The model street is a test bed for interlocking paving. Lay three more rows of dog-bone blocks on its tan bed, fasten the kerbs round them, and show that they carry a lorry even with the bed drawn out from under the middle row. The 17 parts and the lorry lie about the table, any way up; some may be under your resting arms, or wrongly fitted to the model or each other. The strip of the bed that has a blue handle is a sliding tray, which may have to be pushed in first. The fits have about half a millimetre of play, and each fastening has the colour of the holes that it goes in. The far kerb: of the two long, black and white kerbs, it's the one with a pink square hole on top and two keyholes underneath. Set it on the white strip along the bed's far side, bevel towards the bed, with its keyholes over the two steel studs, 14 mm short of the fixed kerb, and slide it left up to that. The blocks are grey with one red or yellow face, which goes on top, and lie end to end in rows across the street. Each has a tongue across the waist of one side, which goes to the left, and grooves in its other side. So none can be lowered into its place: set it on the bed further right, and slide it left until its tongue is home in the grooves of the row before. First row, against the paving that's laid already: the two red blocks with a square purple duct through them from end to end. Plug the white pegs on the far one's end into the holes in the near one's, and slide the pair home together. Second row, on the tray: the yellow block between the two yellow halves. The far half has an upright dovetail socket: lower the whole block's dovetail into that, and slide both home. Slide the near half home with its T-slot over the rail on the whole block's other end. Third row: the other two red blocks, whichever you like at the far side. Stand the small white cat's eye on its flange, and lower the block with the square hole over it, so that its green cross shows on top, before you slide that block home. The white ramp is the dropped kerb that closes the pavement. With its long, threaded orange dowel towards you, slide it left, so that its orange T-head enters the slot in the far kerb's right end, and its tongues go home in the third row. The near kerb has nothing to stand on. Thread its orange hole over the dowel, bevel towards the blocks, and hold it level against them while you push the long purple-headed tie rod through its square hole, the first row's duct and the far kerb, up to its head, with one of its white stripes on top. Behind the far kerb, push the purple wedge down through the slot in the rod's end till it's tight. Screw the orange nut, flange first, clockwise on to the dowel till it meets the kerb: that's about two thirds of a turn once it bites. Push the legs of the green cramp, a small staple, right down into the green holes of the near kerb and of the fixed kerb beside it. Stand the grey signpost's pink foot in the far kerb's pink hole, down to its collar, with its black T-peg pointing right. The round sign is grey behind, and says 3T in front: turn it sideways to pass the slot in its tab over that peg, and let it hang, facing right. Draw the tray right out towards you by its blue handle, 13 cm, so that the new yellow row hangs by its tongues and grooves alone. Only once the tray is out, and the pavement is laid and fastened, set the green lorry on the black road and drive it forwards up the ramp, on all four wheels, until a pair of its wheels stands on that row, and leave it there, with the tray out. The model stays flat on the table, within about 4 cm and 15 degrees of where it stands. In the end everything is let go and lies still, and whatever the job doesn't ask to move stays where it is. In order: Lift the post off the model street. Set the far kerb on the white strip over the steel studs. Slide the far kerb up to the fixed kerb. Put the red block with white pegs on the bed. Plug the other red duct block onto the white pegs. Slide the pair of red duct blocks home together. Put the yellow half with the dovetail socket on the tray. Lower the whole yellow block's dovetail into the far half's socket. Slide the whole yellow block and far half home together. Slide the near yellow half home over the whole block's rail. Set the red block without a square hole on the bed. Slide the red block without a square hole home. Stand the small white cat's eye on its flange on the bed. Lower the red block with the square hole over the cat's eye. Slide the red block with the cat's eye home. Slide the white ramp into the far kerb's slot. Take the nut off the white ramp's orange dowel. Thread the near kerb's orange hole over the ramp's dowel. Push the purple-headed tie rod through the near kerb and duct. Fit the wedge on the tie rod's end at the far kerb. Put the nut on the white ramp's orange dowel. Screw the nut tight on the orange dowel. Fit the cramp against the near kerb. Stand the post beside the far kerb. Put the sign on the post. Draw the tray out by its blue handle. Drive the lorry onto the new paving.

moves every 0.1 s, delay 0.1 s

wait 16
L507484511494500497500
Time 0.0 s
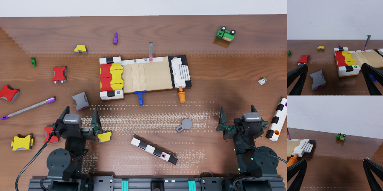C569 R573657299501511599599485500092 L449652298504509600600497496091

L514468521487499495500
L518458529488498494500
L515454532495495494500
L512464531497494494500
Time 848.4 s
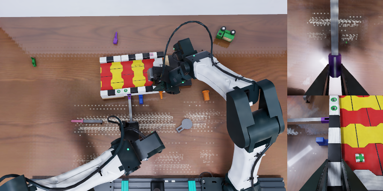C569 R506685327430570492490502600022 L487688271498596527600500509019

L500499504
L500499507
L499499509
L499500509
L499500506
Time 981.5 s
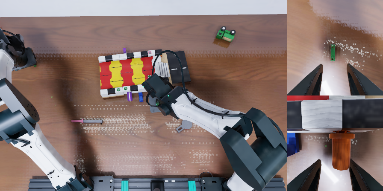C569 R514694316496594535599500513045 L376684361483587547594500534041

R505488518514502473500
R505487518514502473500
R505486517514503473500
R504485517514503474500
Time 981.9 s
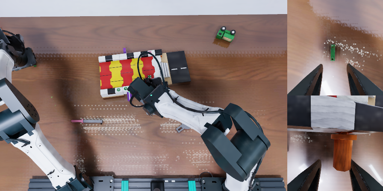C569 R515695316521590538595471516045 L376684361483587547594500534041

R503485517515502474500
R502484517515502474500
R501484516516501475500
R499485517517500476500
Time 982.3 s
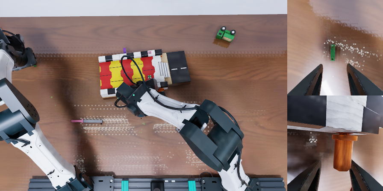C569 R517694316545580540582446516045 L376684361483587547594500534041

R498485516515500484500
R497487516514500491500
R497488514512500496500
R497488512510500497500
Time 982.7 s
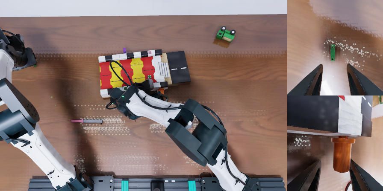C569 R517693317556570544573433513045 L376684361483587547594500534041

R497488511509500498500
R496489511509500498500
R496490511509500498500
R496490511509499498500
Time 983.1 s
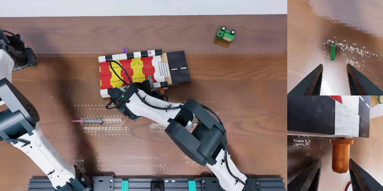C569 R517693318557569545573432512045 L376684361483587547594500534041

R497490510508499498500
R497490510508499497500
R497490510508499497500
R497490510508499498500
R497490510508499498500
R497490510508499498500
R497490510508499498500
R497490510508499498500
R497490510508499498500
R497490510508499498500
R497491509507499498500
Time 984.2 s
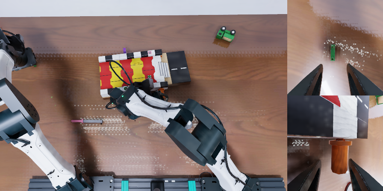C569 R517692318557568546572432511045 L376684361483587547594500534041

R497493506506499498500
R498496503504500499500
R498498502
R499499501
